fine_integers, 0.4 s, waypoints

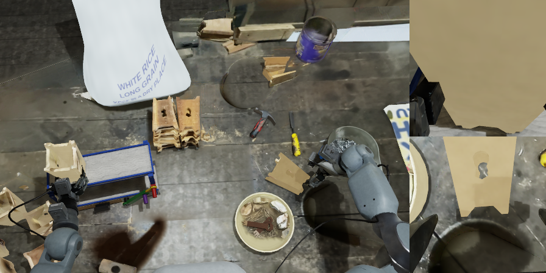R 501 -471 167, 16 22 -96, 81 -59 0, 100. L 505 440 351, 93 15 -34, 16 -99 -1, 73. Camera 68 -4 1494, 43 -3 -90, -5 -100 1
50111,-47054,16735,-26680,-13487,-3698,10026,50512,43988,35121,-24864,-1888,-17446,7342

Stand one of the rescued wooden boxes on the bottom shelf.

50113,-47057,16739,-26692,-13475,-3687,10056,50564,44023,35044,-24846,-1880,-17461,8728
